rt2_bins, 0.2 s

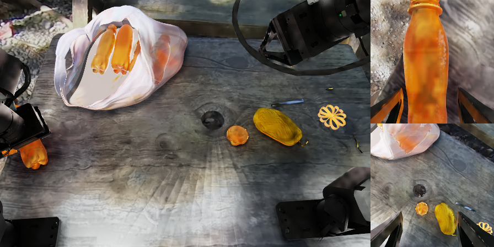R 228 -186 267, 48 28 -83, 50 -87 0, 65. L 199 303 35, 24 12 -96, 49 -87 1, 65. Camera -83 -1 550, 51 -7 -86, -7 -100 3

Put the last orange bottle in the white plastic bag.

0 128 128 128 128 128 128 83 128 128 129 127 127 128 109
